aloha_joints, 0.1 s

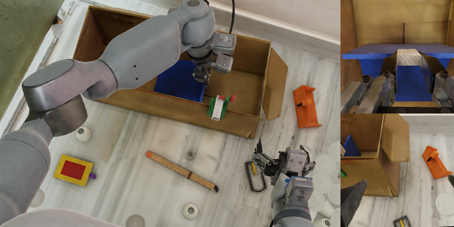R joints -92 66 21 116 22 -26 9, 414 -206 236, 80 13 -58, 14 -99 -2, 101. L joints 10 -82 33 -41 18 28 66, 567 17 132, 0 -19 -98, -100 -5 1, 26. Camera 110 -14 1211, 29 9 -95, 30 -95 0
[0.181, -1.430, 0.584, -0.720, 0.311, 0.487, 1.146, 0.26, -1.603, 1.154, 0.374, 2.016, 0.389, -0.450, 0.159, 1.00]

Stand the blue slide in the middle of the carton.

[0.182, -1.431, 0.587, -0.715, 0.315, 0.489, 1.142, 0.12, -1.603, 1.154, 0.374, 2.016, 0.389, -0.450, 0.159, 1.00]
